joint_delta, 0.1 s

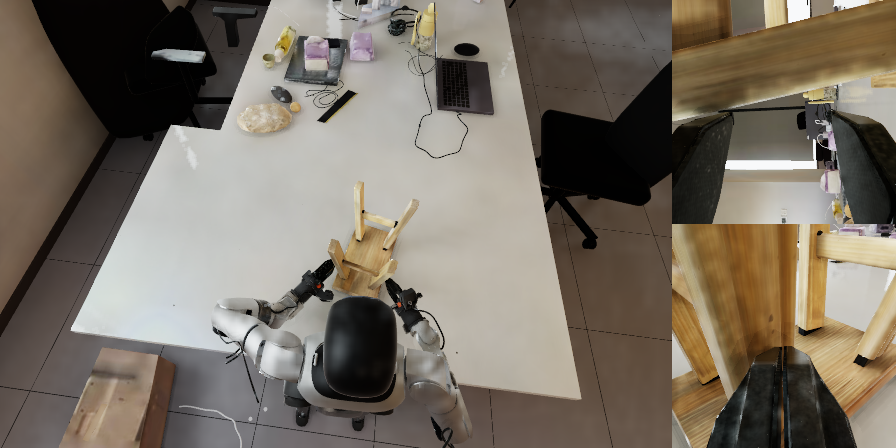R joints 24 -29 13 -27 23 -3 17, 259 -88 116, 83 56 -1, 56 -83 -1, 0. L joints -38 57 -95 -9 28 26 53, 302 64 101, 76 -64 13, 17 0 -98, 39. Camera -146 40 1057, 52 3 -86, 9 -100 3

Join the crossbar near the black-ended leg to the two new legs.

R490491529489498498524500 L487488476498522456504501
